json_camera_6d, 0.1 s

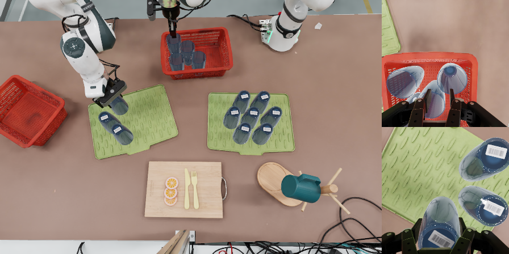R -345 -119 1039, 6 38 92, -66 71 -24, 67. L -80 -446 1077, 2 34 94, -5 -94 35, 36. Camera 1040, -3 -35 -93
{"right": {"position": [-0.345, -0.119, 1.039], "rotation": [0.749, 0.594, -0.293, -0.659, 0.711, -0.244], "gripper": 0.067}, "left": {"position": [-0.080, -0.446, 1.077], "rotation": [-0.999, 0.054, 0.006, -0.049, -0.937, 0.346], "gripper": 0.036}}

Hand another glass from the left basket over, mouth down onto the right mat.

{"right": {"position": [-0.360, -0.121, 1.050], "rotation": [0.733, 0.629, -0.259, -0.680, 0.694, -0.238], "gripper": 0.026}, "left": {"position": [-0.087, -0.431, 1.090], "rotation": [-0.997, 0.074, 0.010, -0.066, -0.933, 0.353], "gripper": 0.036}}
